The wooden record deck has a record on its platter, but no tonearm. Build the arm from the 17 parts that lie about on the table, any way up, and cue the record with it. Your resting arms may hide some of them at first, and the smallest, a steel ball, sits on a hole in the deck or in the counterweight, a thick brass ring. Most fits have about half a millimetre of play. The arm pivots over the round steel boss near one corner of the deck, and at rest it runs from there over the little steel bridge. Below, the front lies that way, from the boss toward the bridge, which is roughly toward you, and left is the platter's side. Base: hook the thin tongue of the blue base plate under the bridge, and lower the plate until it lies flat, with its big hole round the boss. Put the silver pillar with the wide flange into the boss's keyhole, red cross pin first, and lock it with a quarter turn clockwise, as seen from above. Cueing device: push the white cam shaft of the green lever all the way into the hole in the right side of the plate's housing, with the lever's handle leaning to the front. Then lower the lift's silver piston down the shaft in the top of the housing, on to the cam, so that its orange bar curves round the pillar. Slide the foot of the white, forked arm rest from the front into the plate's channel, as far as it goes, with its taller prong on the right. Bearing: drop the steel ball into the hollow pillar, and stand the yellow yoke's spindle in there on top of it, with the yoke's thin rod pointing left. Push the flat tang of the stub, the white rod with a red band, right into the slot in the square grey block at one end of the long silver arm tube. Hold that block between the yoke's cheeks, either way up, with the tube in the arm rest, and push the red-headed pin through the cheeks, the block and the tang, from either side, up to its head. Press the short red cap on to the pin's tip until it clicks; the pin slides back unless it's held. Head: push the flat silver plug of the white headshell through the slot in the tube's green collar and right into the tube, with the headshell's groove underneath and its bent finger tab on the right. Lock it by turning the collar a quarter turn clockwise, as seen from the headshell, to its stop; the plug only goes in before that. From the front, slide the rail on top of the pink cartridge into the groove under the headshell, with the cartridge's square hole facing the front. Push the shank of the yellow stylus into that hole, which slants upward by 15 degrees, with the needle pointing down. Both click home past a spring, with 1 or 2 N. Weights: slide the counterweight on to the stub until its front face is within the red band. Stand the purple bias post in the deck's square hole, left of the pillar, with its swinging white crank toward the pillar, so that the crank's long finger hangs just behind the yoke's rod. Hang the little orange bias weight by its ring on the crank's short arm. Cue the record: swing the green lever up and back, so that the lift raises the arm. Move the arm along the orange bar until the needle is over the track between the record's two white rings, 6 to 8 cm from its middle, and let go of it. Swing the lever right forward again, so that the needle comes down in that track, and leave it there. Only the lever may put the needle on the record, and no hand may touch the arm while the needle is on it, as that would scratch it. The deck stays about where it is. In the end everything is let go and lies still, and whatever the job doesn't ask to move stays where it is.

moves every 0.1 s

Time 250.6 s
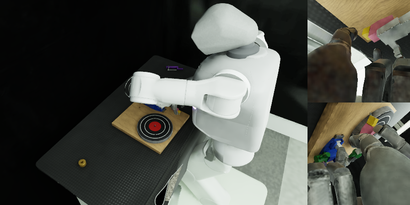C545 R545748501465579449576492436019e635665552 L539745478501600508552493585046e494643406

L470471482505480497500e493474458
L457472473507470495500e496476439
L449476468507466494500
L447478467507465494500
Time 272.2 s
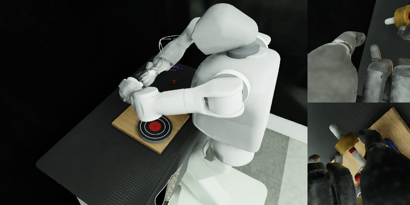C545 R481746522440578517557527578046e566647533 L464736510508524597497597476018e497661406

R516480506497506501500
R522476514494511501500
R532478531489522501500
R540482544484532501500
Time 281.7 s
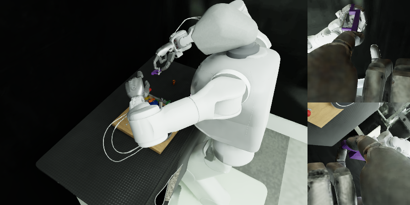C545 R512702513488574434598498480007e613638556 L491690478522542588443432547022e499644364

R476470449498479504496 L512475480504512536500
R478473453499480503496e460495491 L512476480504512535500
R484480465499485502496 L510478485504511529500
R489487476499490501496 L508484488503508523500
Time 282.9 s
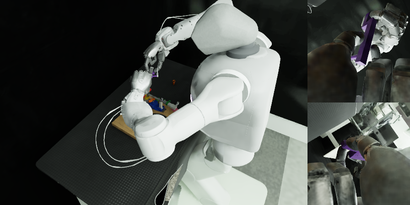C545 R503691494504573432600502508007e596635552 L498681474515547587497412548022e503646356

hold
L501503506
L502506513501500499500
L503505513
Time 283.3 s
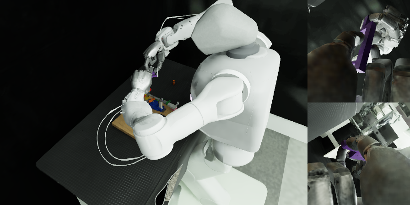C545 R503691494504573432600502508007e596635552 L498682477515546588496412547022e502648358

L502504510e500514505
L501504509e501516503
L503507507
L502503504
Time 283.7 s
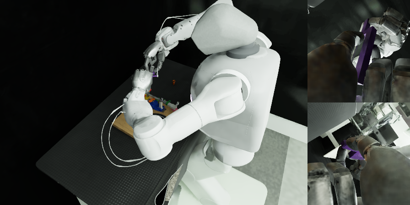C545 R503691494504573432600502508007e596635552 L499684480516546588496412547022e502652360

hold
hold
hold
L500500500500500500476
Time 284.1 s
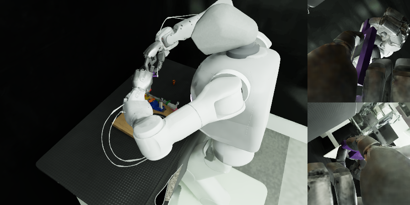C545 R503691494504573432600502508007e596635552 L499684480516546588496412547016e502652360

L500500500500500500476
L500500500500500500493
L500500500500500500493
L500500500500500500493
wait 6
R500500500500500500519
R500500500500500500519
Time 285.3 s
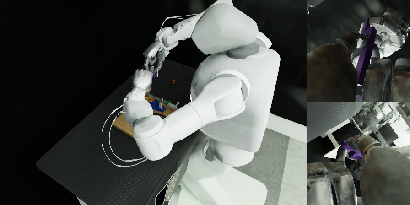C545 R503691494504573432600502508014e596635552 L499684481516546588496412547010e502652360

R500500500500500500511
hold
hold
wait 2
R500495506
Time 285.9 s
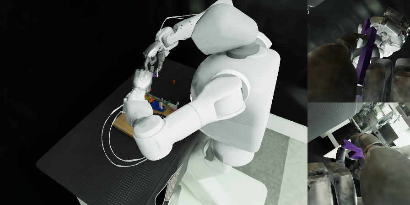C545 R503691494505573432600501508020e596635552 L499684481516546588496412547010e502652360

R500489511
R499485514
R499484515
R499491508
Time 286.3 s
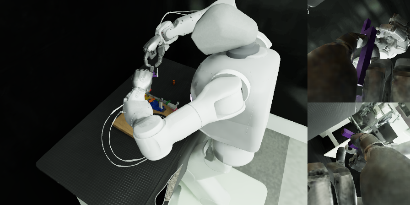C545 R502685500504573432600502508020e598633552 L499684481516546588496412547010e502652360

R500497501e503504502
Re502505502
hold
hold
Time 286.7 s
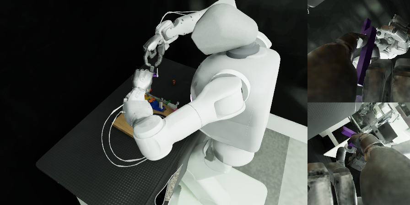C545 R502684500504573432600502508020e598634553 L499684481516546588496412547010e502652361

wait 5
L494509507495496497493
L487518515490492494493
L480531521484487490493
L475541524478482486493
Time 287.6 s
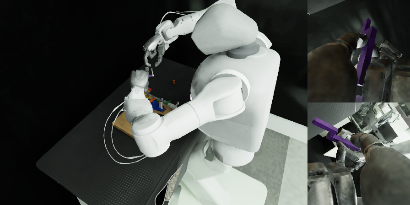C545 R502684500504573432600502508020e598634553 L491695488508561579477424561010e500654365

L474548523475480484493e494511522
L472552521474479484493e493512528
L477556516473479483493
L481557513473479483493
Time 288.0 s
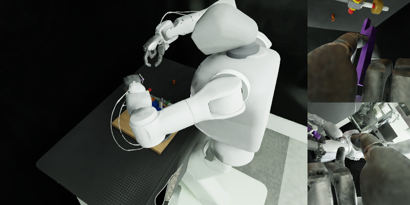C545 R502684500504573432600502508020e598634553 L479718495506586550439463571010e497659377

L489559508474480484493
L495559505476481485493
L502548502483486489493
L507537500488491493493
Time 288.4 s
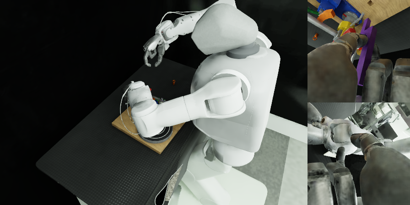C545 R502684500504573432600502508020e598634553 L477741497514596524419497558010e497665391

L504528499494496496493
L503520501
L501511500
L502503501
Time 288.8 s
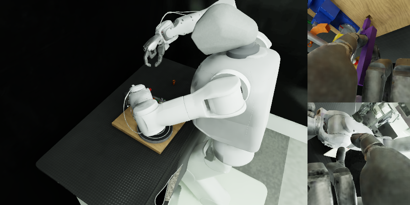C545 R502684500504573432600502508021e598634553 L478748497516596521418501557010e499668395

hold
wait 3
L500502499500500501493
L499504499
L500504500
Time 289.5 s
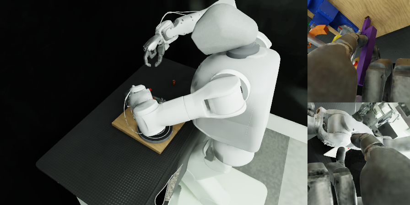C545 R502684500504573432600502508021e598634553 L478749497515597521418500557010e499669395

L501503500
L501502500
L500502500
L500503500
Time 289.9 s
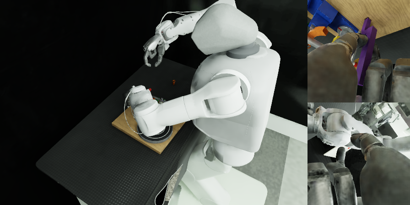C545 R502684500504573432600502508021e598634553 L478750497515597521418500557010e499669396

L500504500
L501502500
hold
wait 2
L501505499500500502493
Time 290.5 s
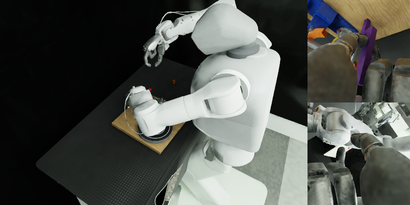C545 R502684500504573432600502508021e598634553 L478751496514597521418500557010e499670396

L502509499501499503493
L501508499
L500506499
L501503500
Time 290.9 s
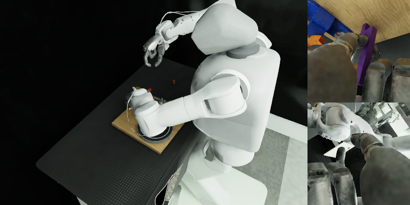C545 R502684500504573432600502508021e598634553 L478754496512597522417497556010e500671396

hold
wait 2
L500501500500500500518
L500501500500500500518
L500500499500501500510
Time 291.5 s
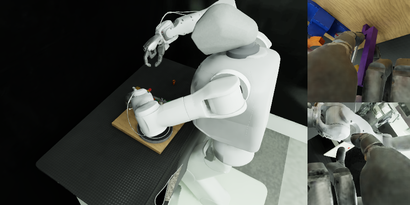C545 R502684500504573432600502508021e598634553 L479754496512597522417497556021e500671396

hold
hold
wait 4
L499493499
L499487497
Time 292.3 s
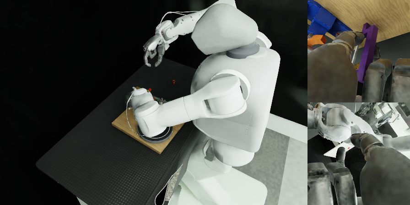C545 R502684500504573432600502508021e598634553 L479752496512597522418497557022e500670395

L497483496
L497482496
L498490498
L499498499
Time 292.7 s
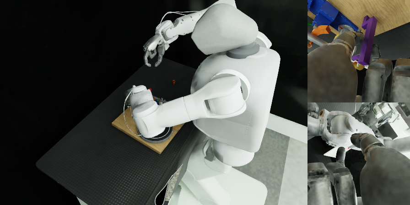C545 R502684500504573432600502508021e599634553 L478747495512597522418497557022e498667392

hold
hold
R505510509501504500500 L497495490500500501500
R510519517503508499500 L494490481
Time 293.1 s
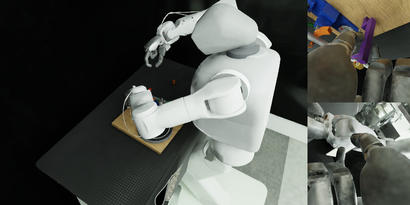C545 R504688502502574433600501504021e602635554 L477745492512597522418497557022e498666389

R516530528505513497500 L490485468499501501500
R521538535506517497500 L492481459
R524542540507519497500 L493481457
R525544542507519497500 L496483459
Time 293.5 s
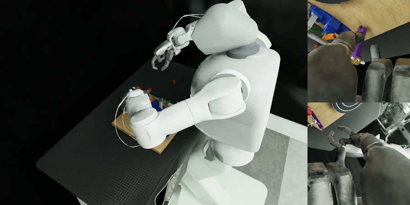C545 R513705518490581442598497479021e615639556 L475738476511597521419497558022e498659374

R526545543507519496500 L499487469500499499500
R526545542508519496500 L500491478501498499500
R526545541508519496500 L501495489
R526545541508519495500 L499499497
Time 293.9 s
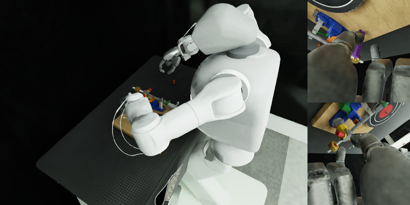C545 R525725536481588457587495451021e626645556 L475735468512597522418497557022e500655366

R526546541508518495500
R526546541508517495500
R526546541508517495500
R526546541508517495500
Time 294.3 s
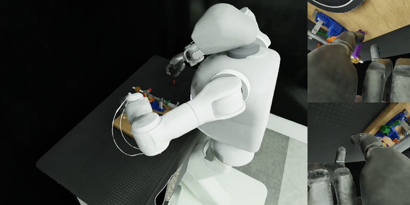C545 R536745554478594474571497429021e628649556 L474735468512597522418497557022e500655366

R524542537507516495500
R521537532507514496500
R510530517504508497500
R501524503
